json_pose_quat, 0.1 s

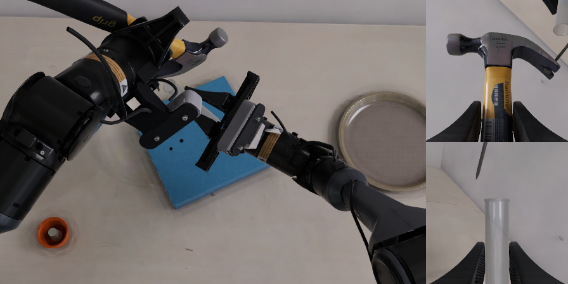R 453 19 191, 49 87 2, 83 -48 28, 19. L 443 53 364, 77 -28 -57, -22 73 -65, 27. Camera 86 -24 886, 39 1 -92, 1 -100 0
{"right": {"position": [0.453, 0.019, 0.191], "rotation": [0.268, -0.547, -0.434, -0.664], "gripper": 0.019}, "left": {"position": [0.443, 0.053, 0.364], "rotation": [0.372, -0.247, 0.852, -0.273], "gripper": 0.027}}

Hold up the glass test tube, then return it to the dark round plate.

{"right": {"position": [0.450, 0.023, 0.189], "rotation": [0.275, -0.543, -0.435, -0.663], "gripper": 0.008}, "left": {"position": [0.444, 0.049, 0.367], "rotation": [0.373, -0.243, 0.851, -0.279], "gripper": 0.000}}
